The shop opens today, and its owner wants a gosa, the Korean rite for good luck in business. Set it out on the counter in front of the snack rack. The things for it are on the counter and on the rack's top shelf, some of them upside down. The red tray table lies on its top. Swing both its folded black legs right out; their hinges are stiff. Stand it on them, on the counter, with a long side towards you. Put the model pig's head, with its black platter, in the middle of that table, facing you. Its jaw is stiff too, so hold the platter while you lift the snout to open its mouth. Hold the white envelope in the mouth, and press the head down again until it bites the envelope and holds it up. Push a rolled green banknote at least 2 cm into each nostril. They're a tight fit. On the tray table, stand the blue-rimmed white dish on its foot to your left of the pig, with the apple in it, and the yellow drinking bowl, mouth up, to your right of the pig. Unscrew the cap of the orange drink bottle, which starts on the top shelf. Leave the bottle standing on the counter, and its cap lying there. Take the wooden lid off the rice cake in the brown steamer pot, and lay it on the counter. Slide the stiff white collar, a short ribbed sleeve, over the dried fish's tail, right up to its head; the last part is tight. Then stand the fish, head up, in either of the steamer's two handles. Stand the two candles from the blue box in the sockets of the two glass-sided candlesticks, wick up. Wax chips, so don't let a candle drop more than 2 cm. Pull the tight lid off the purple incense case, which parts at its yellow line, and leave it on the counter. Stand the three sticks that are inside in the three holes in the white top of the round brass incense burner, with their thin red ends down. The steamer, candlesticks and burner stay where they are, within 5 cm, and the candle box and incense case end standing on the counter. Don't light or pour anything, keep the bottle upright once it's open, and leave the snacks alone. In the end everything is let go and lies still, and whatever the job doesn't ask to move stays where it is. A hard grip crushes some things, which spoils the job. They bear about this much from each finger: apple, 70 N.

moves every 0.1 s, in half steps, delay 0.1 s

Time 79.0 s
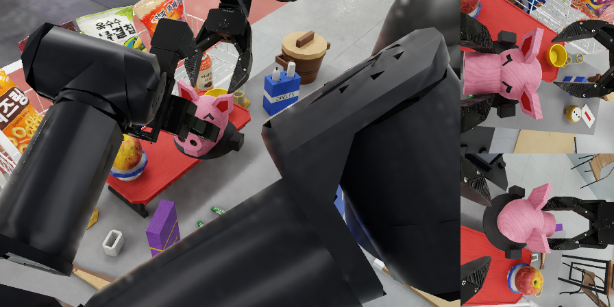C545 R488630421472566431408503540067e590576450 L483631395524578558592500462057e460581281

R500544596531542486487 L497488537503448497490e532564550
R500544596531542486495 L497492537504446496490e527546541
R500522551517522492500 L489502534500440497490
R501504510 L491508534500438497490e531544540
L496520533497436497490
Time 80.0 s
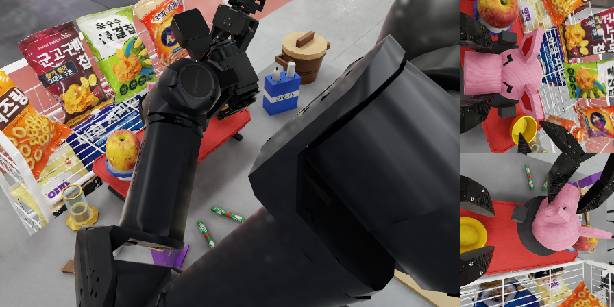C545 R488639441462582457425500566047e595573452 L476636413462576553582501557057e480606302

L507572521499462499490e551526534
L510574516499476499490e535516518
L503554503496490501490
L507530501
L503514500
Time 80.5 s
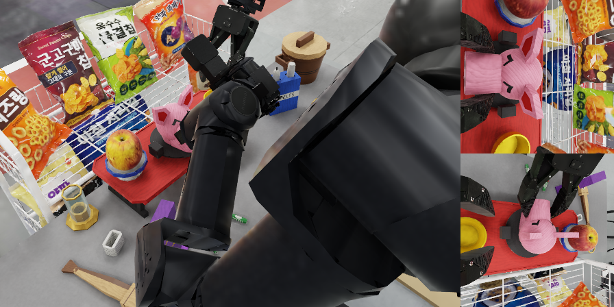C545 R488639441462582457425500566047e595573452 L476651417451577541565501576057e491612308

L501514499
L501510499
L500506497
L500506497
L500506497
L500504497
L500504497
L500504497
L500504497
L501504499
L501504499
L500504497
L501504499
L501504499
R493526493 L500504497
R484550487 L500504497
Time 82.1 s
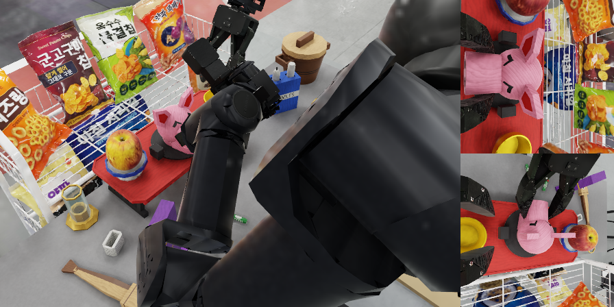C545 R487639441462582457425499566047e594573452 L476652417450576541565501576057e491613308

R484566479 L501504499
R484566482 L501504499
R483562480 L501504499
R482560476 L501504499
R487542482 L500504497
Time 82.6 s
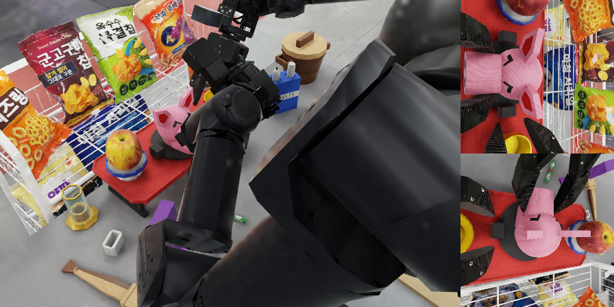C545 R482654436462582457425499566047e589579449 L476652417450576541565501576057e491613308

R494524489 L500504497
R497510500500500500460 L501504499
R500504497500498500460 L501504499
R501504499500498500463 L500504497
R500502500500500500473 L501504499
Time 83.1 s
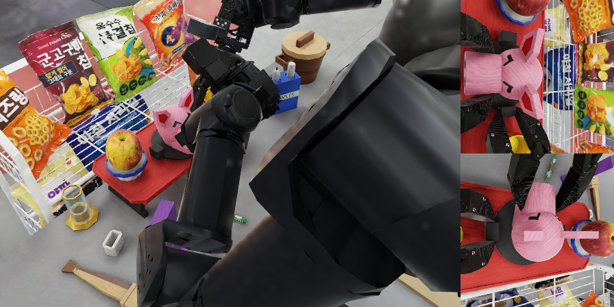C545 R481658434462582457424500565028e586582447 L476652417450576541565501576057e491612308

R500502500500500500473 L501504499
R500502500500500500473 L501504499
L501504499
L501504499
L501504499
L501504499
L501504499
L501504499
L501504499
L501504499
L501504499
L501504499
L501504499
L501504499
L501504499
L501500499496500496490
L500496500493500490490
L499490501489500486490
L497484503486500483490
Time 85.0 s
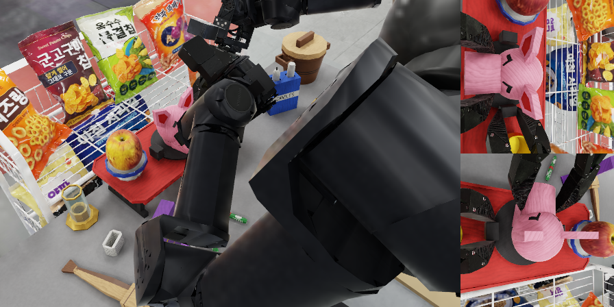C545 R480658434463582457424500565028e586582447 L476652417454580538565501576057e489610310

L496480504486500483490e392408537
R500502503 L491474508486502486490e402402538
R501502504 L490468513487504487490
R501502507 L490466516487502487490
R503502506 L491468514489500486490e469440537
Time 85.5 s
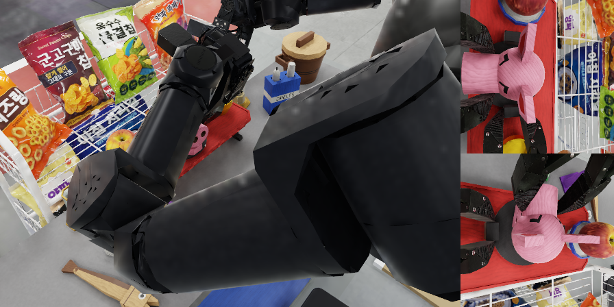C545 R480658433462582456424500565028e586582447 L476651416470592525565501576057e473595318

R503502506 L490470516492500489490
R503502506 L491476514
R503502503 L493480513e493482510
L496482510e493486504
L494482508
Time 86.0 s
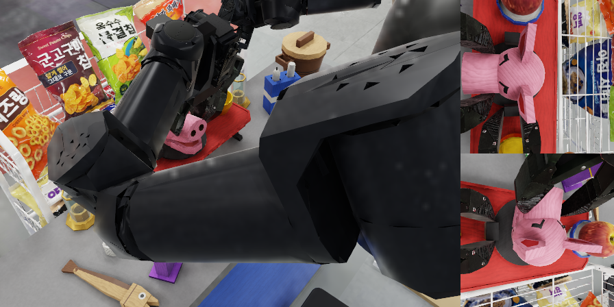C545 R480658434462582457424499565028e586582447 L475649417477595518565501576057e470587323

L494484508
L494484508
L496486507
L497488506
L499494504
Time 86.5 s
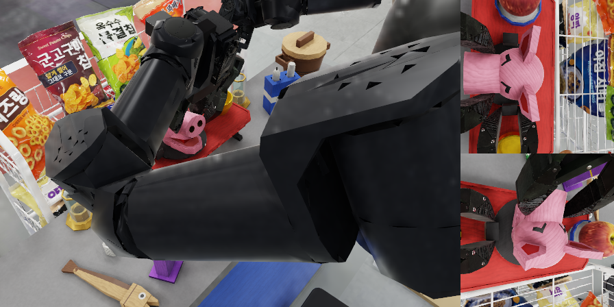C545 R480658434462582457424499565028e586582447 L475647418476595519565501576057e469586323

hold
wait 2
R500500500 L500500500
L501502499
R500500500500500500519 L501502499500500500529
R500500500500500500519 L501502499500500500529e490484501
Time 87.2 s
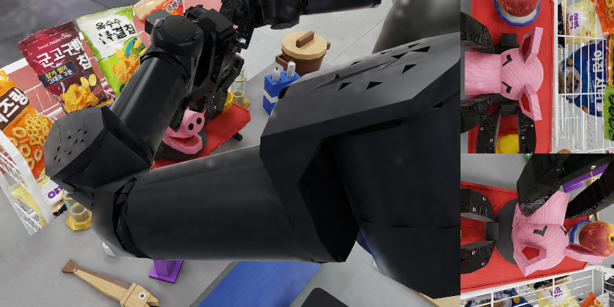C545 R480658434462582457424499565028e586582447 L475647418476595520565501576058e469586323

R499498499500500500516 L501504499500500500525e490484501
R492492491499498501507 L503512492496502501512
R492492491 L506512494
R494494494 L504508496
R497496497 L503506497
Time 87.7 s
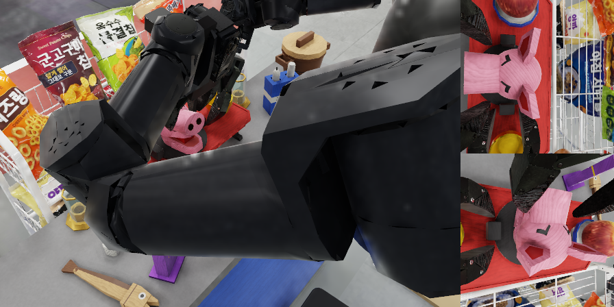C545 R481659434463582457424500565045e586581447 L474647419475595520565501576084e468584324

R499496499
R511466514 L506474494
R527438530 L513448490
R552438547503506500540 L517432492
R576454543504508499540 L511432489
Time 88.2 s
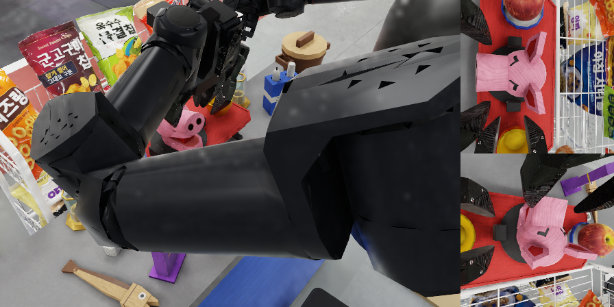C545 R485651438463582457424500565049e591578449 L477641417477595519565501576084e466580323

R600478536504510496532 L501460493
R612492530504512493514 L496486499
R619500529504512493500 Le487460501
R617500527504512493500 Le486452503
R617500527506514492500 L492494497
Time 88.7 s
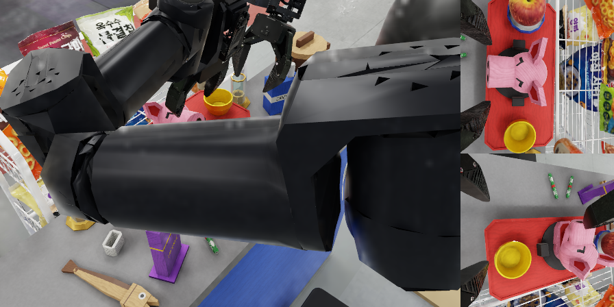C545 R512647448463585464432501573086e615567451 L479634416476595519565501576084e461570324

R617500527504512493500
R617500530504512493500 L501504499e492458503
R619502531506514492500 Le489446506
R616510534504514490500 L493496499
R616518540504514490500
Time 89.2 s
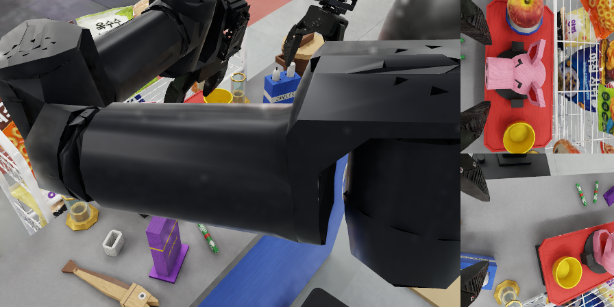C545 R541646456464589473441501581086e636551446 L478634416475595519565501576084e460563324

R610530551504514490500
R607538560504516490500 Le494448506
R602546565504516490500 Le494444508
R599548571504516490500 L492496500
R596550574506516489500e494496503
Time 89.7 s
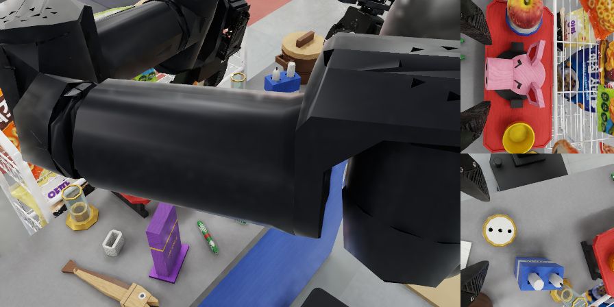C545 R567654470467592480452501588086e644543441 L478634416475595519565502576084e459557325

R596552577506518489500e492504506
R593550577504516490500 Le499458507
R593550574504516490500 Le499454507
R597552572506516489500 L493496499
R596552574507516490500
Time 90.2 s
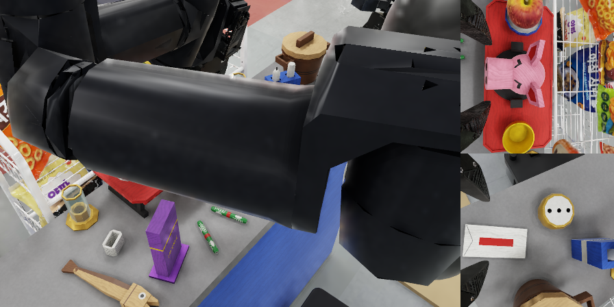C545 R589666489472595489465501594086e642546442 L478634416475595519565502576084e459552326

R561532544504510493500
R525510514
hold
hold
hold
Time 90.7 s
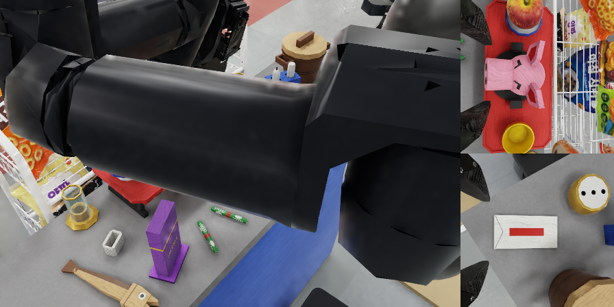C545 R599671497475597493470500596086e641550443 L478634416475595519565502576084e459551326

hold
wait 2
R493524499
R486546497
R484556496
R492554500
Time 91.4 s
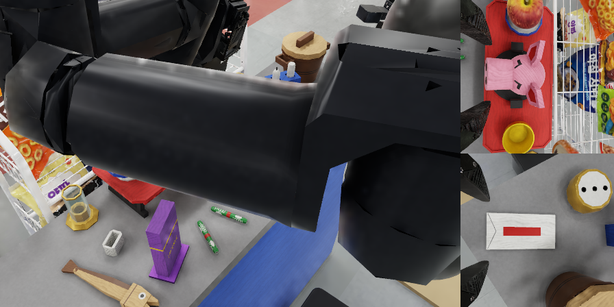C545 R596677496475597493470500595086e639554444 L478634416475595519565501576084e459551326

R497540500
R501524499
R504510501500500500460
R504504499500500500460
R506502500500500500460
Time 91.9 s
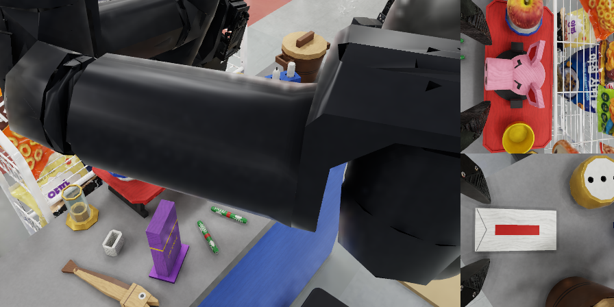C545 R594684496475596492470500595073e636561445 L478634416475595519565501576084e459551326

R506506497500500500460
R504506496499500499460
R504506496500500497460
R504506496500500497460
R504506496
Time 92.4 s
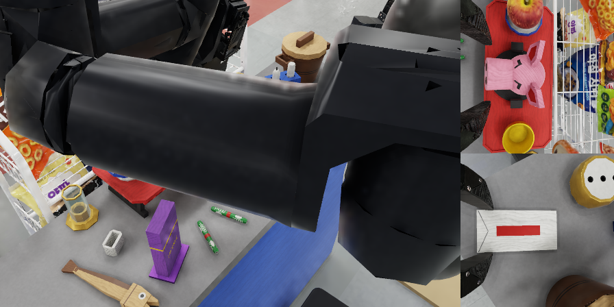C545 R595683496475597493470499595064e636560445 L478634416475595519565501576084e459551326

R504506496
R504506496
R504506496
R504506496
R504506496
R504506496
R504506496
R504506496
R504506496
R504506496
R504506496
R504506496
R504476496 L499490501511524503460
R504446496 L494482503521546504460
R470430467493508527490 L484480496524550507460
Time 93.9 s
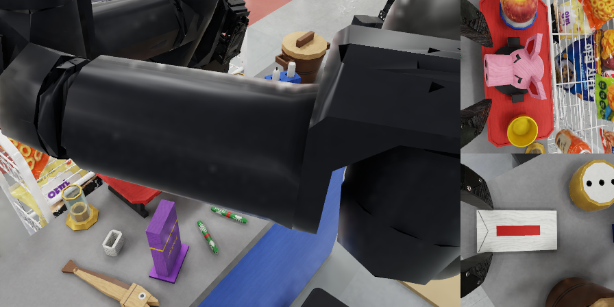C545 R595680495476597492470500595064e638558444 L479633417478593528574497567070e457550323

R434432436489516554490 L483482497527550507460
R446444415484518555490 L487488496524550507460
R446446409483518557490 L484492496524550507462
R442452408480520554490 L486496497524550507476e489512435
R439458402476522549490 L483502494524550507491e492520438
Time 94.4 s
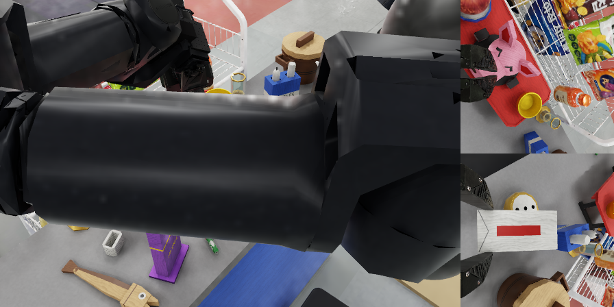C545 R578662479432573490485500599064e643548441 L477629417495582558597491521004e452547305

R431468399472526542490 L489506497524550504500
R425480394467528538490 L489510494523550506500
R421490392465528530490 L486518494523550509500
R424500392460526520490 L484524493524548507500
R420498394463526508490 L487522493511526503500e501530482
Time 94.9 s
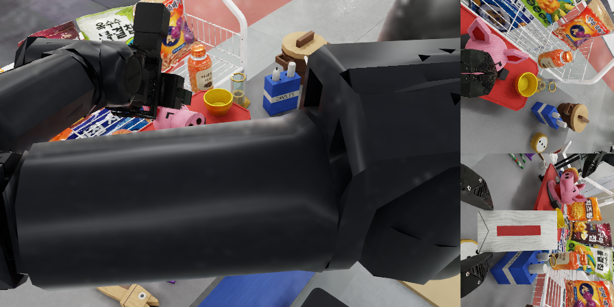C545 R558655455410543496507525597064e644553440 L476629418524566572595498470000e451551294

R418500395466524500490 L489518491e501518493
R415496392466520489490
R415496395468518479490
R410484398477516472490
R410486398483514463490
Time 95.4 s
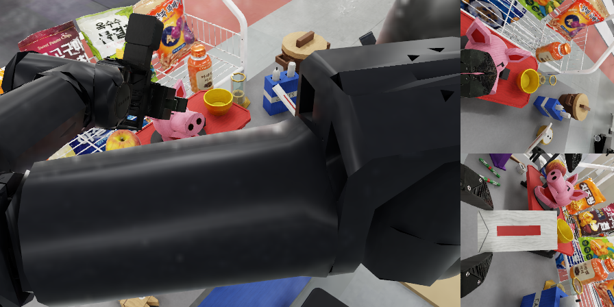C545 R538658429416554503533547582064e642557441 L475631417528564571593500464000e451554292

R405478394490510456490
R407478401497508455490
R432472435500500477490
R444480449504500476490e432596494
R469496469507504473490e438586489
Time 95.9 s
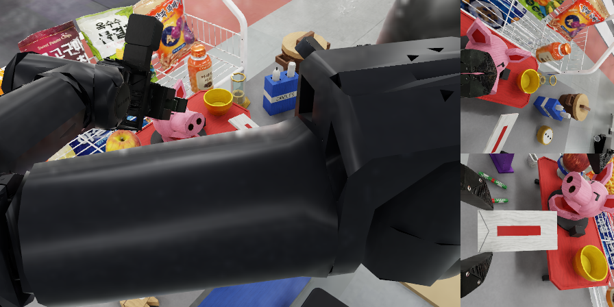C545 R520656408442581506556534576064e627573444 L475632417528564571593500464000e451554292

R438480440506502469490
R439496431514504443490
R410482412516502442490e176478512
R442488448511500466490e271420531
R483500506518500479490e373420528
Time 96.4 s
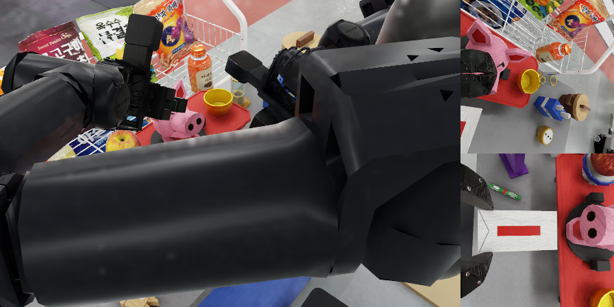C545 R507654389475596511565508575064e591593440 L475632417528564571593500464000e451554292

R494502523511500494490
R504506507
R504504504
R503502503
R503502503
R501502504
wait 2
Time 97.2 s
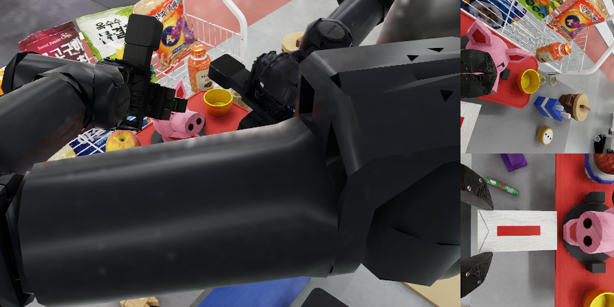C545 R506654391481597517566500575064e577584444 L475632417528564571593500464000e451554292

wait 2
R487500513
R474498525500502497490
R463496534e473462510
R456496532e469456511
R465500532 L500508500
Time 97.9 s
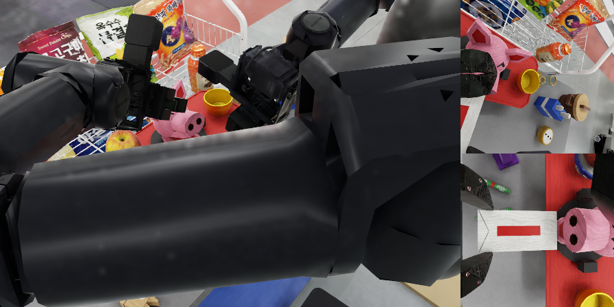C545 R501655395483597516566499575064e574580445 L475632417528564571593500464000e451555292

R472504525 L501518499
R483504514 L501524499
R486502508e480468506 L503528500
R490500504e479462507 L503520500
R494496508 L504514499
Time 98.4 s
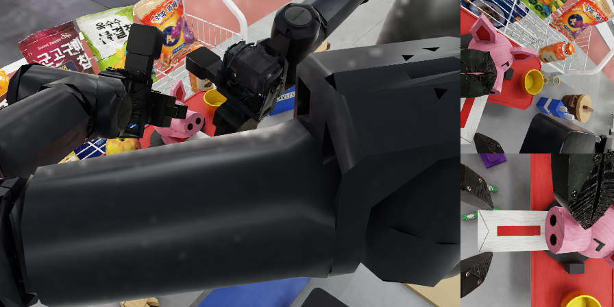C545 R496656400483597516566499575064e570574446 L475636417527564572593500464000e451557292

R497496503 L508514494
R496498501 L513520487
R496498501e486472503 L516524484
R496498501e482466504 L516526484
R497496503 L513524487
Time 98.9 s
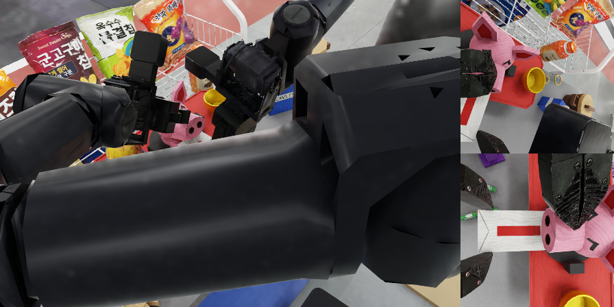C545 R496656400483597517567499575064e568569447 L476638416527564572593501464000e451558292

L513522487
L510520490
Re484468501 L507520493
Re482464501 L506520492
L504520493
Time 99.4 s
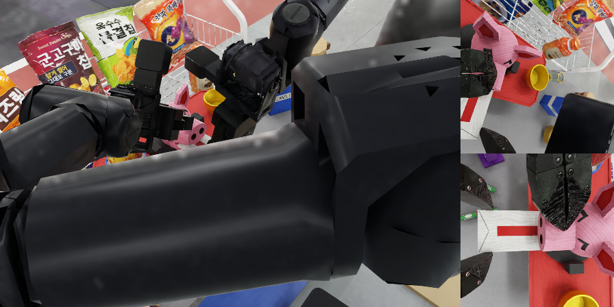C545 R496656400482597517567499575064e566566447 L478641415527563572593501464000e452560291

L503516494
L503516492
L503516492e501510496
L503516492
L503516492
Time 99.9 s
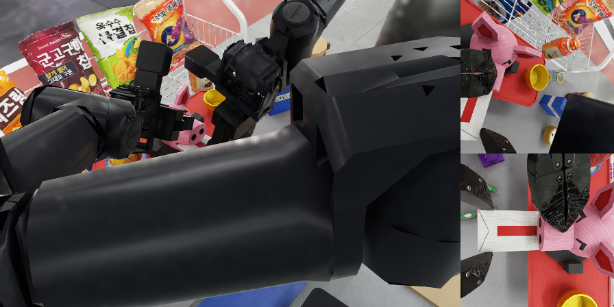C545 R495655400482597517566499575064e565564447 L478641416527563573593501464000e452560291

L501516490
L501516490
L501516490
L501516490
L501516490
L501514490
L501514490
L503516492
R500500500500500500523 L503516492
R500500500500500500523 L501514490
